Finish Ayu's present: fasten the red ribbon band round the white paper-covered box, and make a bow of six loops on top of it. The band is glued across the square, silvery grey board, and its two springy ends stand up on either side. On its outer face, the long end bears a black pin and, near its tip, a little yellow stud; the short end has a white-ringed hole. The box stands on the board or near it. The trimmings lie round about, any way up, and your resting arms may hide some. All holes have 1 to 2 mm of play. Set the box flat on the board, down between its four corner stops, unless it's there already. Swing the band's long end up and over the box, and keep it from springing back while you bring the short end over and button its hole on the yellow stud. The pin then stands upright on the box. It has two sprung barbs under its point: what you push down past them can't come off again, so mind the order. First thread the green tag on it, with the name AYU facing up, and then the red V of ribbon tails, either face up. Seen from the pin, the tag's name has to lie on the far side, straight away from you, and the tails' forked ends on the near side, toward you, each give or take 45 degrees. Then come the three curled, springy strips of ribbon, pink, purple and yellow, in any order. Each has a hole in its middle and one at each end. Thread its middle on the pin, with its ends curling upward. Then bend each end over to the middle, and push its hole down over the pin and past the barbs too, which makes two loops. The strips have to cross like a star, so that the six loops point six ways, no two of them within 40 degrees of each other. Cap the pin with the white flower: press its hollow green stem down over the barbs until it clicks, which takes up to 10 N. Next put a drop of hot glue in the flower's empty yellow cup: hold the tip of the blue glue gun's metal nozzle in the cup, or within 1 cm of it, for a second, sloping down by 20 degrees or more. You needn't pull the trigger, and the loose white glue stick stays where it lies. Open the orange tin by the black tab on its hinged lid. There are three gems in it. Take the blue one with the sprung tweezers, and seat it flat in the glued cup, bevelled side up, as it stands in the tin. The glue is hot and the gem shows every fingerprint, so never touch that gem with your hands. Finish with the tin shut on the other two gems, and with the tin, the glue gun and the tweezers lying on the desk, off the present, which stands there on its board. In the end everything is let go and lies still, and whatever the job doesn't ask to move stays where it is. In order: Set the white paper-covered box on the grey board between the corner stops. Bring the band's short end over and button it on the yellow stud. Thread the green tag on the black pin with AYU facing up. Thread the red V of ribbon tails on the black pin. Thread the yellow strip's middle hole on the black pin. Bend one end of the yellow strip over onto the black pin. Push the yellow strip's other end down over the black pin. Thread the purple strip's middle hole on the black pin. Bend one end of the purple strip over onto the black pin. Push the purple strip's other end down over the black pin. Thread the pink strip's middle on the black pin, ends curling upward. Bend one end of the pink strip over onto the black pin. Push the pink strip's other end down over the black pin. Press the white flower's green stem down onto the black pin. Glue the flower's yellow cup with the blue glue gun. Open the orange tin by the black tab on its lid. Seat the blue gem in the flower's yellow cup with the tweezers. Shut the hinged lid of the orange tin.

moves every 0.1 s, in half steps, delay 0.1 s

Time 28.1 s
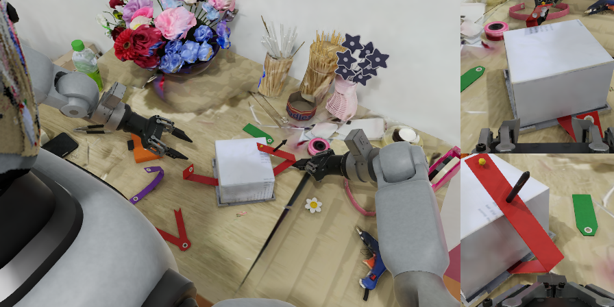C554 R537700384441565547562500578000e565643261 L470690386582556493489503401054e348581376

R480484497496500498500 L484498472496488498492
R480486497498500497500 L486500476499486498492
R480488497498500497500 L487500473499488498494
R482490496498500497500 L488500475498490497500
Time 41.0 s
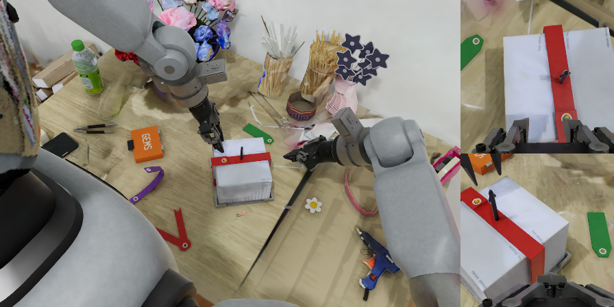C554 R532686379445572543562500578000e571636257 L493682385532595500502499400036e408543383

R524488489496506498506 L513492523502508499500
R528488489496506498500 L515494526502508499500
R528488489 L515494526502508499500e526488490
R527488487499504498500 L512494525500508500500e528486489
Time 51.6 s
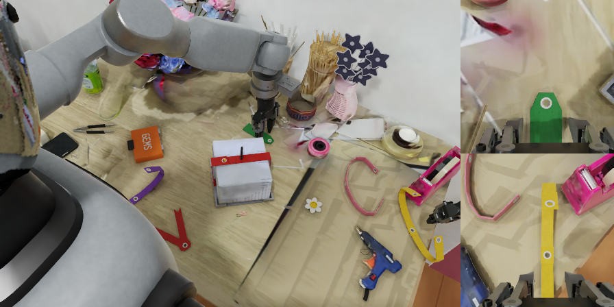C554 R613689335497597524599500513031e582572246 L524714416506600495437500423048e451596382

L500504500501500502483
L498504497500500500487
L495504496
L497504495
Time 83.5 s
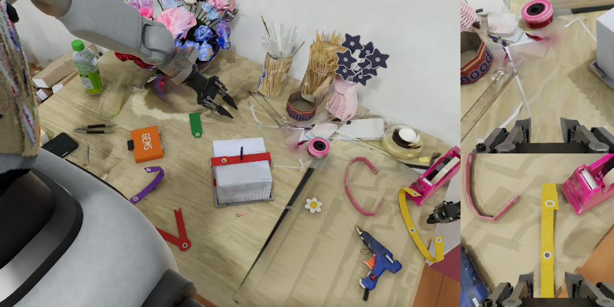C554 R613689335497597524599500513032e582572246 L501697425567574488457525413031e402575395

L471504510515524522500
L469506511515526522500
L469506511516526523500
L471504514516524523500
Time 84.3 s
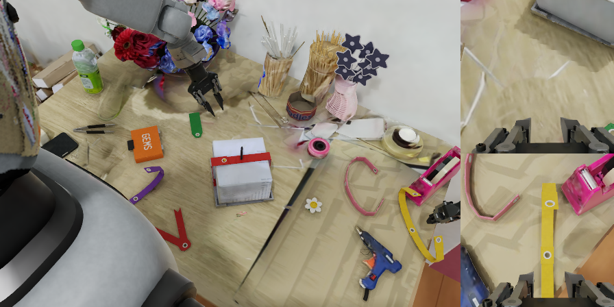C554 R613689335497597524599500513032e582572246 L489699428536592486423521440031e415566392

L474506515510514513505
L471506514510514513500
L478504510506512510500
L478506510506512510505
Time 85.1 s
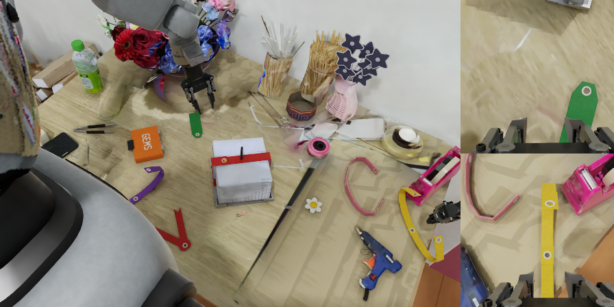C554 R613689335497597524599500513032e582572246 L479701433517598491409512460040e422564391

L484506509504508507500
L482506505505510509500
L483506507505508509500
L485506506504508507500
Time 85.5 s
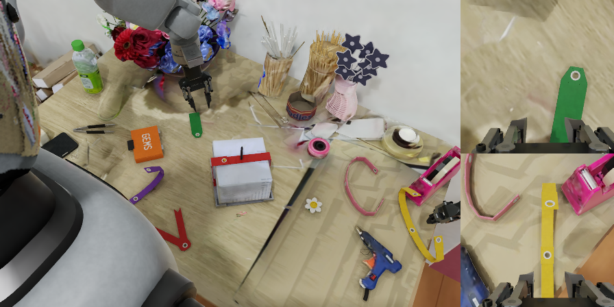C554 R613689335497597524599500513032e582572246 L476702434512599494406509466040e423564390

L485504506504508507500
L490504506503504505500
L491502505502504503508
L490502506502504503508
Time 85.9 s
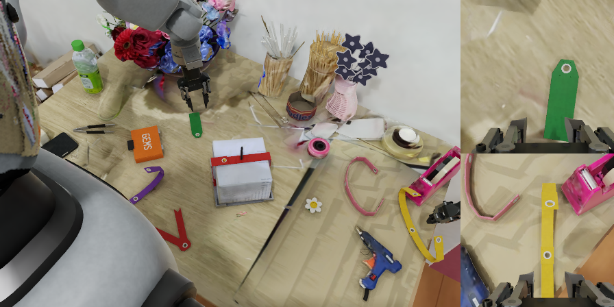C554 R613689335497597524599500513032e582572246 L474703435508600495405506470042e425564390

L490504506503504505506
L491504505503506505500
L491502505503506505500e493504504
L490504506502504503500e489504504
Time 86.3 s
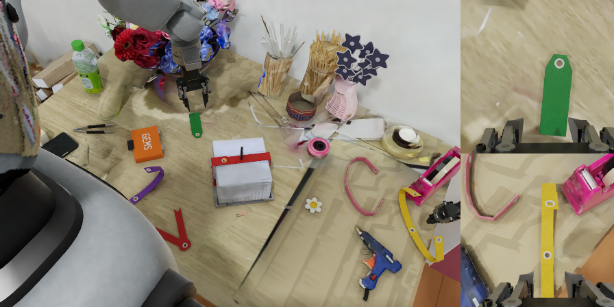C554 R613689335497597524599500513032e582572246 L471703436504600497403503475048e425564390

L495504503504502502500
L492504502504504502500
L489504501502506503500
L489502504503504505500
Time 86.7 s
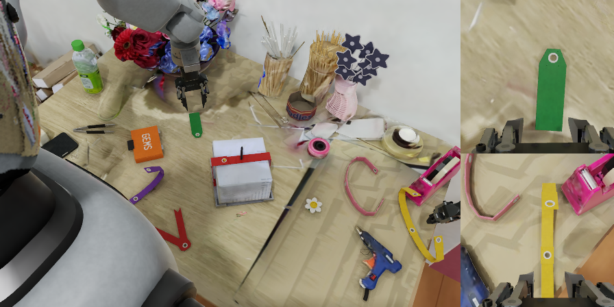C554 R613689335497597524599500513032e582572246 L470704437503600499403503477048e425564390

L491502505503504505500
L495502503
L494502501e493506504
L497502502e491506505
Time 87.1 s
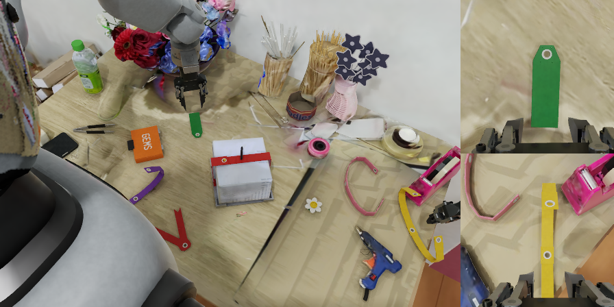C554 R613689335497597524599500513032e582572246 L469704437500600500402500479048e425564390

hold
hold
hold
hold
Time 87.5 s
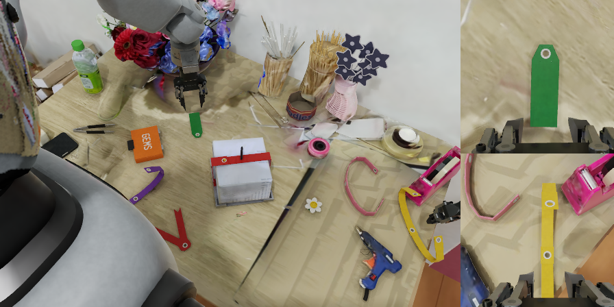C554 R613689335497597524599500513032e582572246 L469704437500600500402500479048e425565390

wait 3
L500508500497502499500
L502516499
L500518500496502500500
L503516501
L505514504497502499500
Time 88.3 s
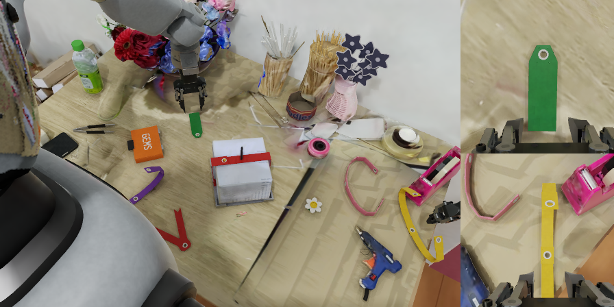C554 R613689335497597524599500513032e582572246 L469708437500600497402500480048e425568391

L504512500496504498500
L503510501e490520506
L501510502497502499500e488520507
L503506501
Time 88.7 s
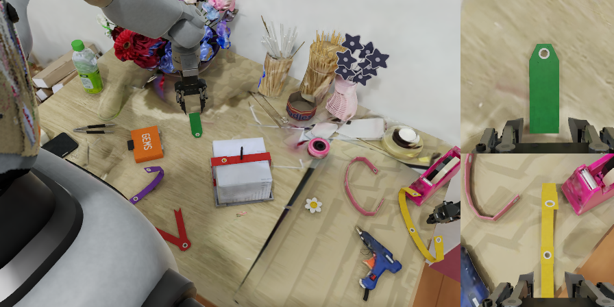C554 R613689335497597524599500513032e582572246 L469710437501600496402500482048e425571392

L503504501
L503506501
L502510499
L502510499
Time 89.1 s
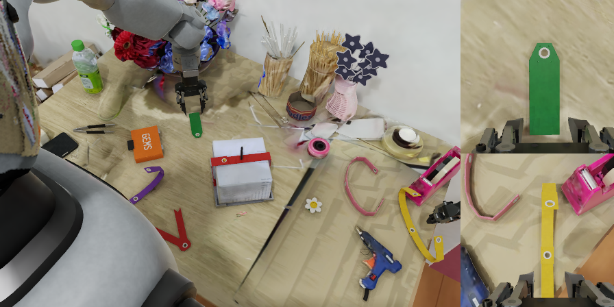C554 R613689335497597524599500513032e582572246 L469712437501600495402500482048e424573392

L502508499
L502508499
L502506499e491510505
L502506499e490512503
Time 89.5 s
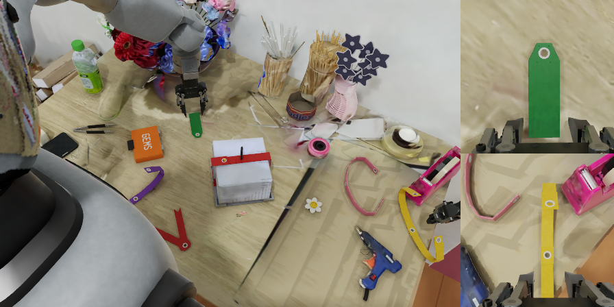C554 R613689335497597524599500513032e582572246 L469713437501600495402500482048e425575392

L502506499
L500508500
L501508502
L503504501
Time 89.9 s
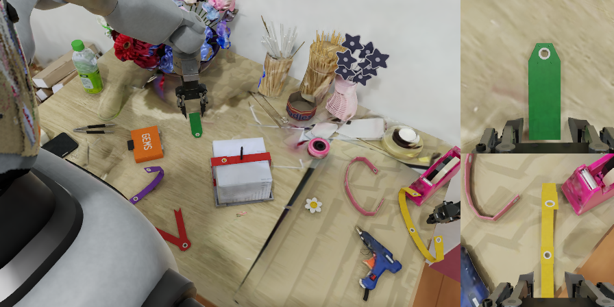C554 R613689335497597524599500513032e582572246 L469714437501600495402500482048e424576393

L501504497
L500504496500500500478
L501504497500500500478
L495504496498500501485
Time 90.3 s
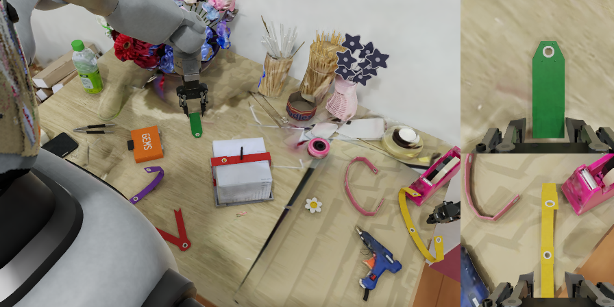C554 R613689335497597524599500513032e582572246 L470714438502600495402501482034e424576393

L493504495498500501493
L495504496498500501493
L495504496498500501493
L495504496
L495504496
L495504496
L495504496
L495504496
L495504496
L495504496
L495504496
R488498502500502504500 L495498496
R476494507502502508500 L495490496
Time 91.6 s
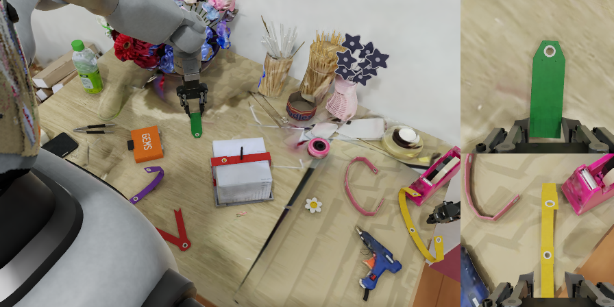C554 R613689335496597524599501513032e582572246 L470714438501600495402500482034e424576393

R471492510501502511500 L498484497
R471492510501504511500e495478516 L504480502
R473492513500504509500e494472522 L504478502
R481492506499502507500 L501480502
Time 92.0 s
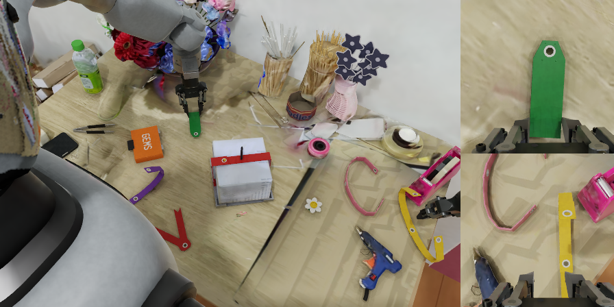C554 R607687337489596525599508510032e582570248 L469712437500600494402499482034e423574393

R475494505500502509500 L504480500501500497490
R475494505500504509500e494480515 L505480497502500495490
R471492510501504511500e493474520 L507480496501500493504e474486503
R474494508500502509500 L505480497499500494500e471490502
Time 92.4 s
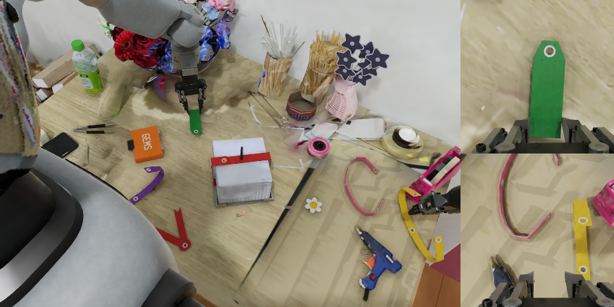C554 R602686339484595527599515508032e581567250 L469709436503600495402502482033e421572393

R473494506500504509500 L511478496499500494490
R475494505500504509500e494480517 L511478496501502493490
R473492509501502511505e492476523 L512478493500502488504
R475494505500502509505 L514478488499502487500
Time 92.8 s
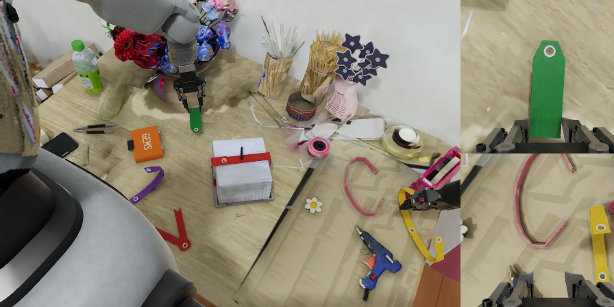C554 R596685341478593528597522505032e581564253 L470706435507600494402506483033e416569393

R476494507500504509500 L515476487499502487490
R472494507501504511500e493482520 L517476486498502485490
R469492511501502511500e491478526 L515478487498502485504
R477496504499502507500 L514480488498502488500
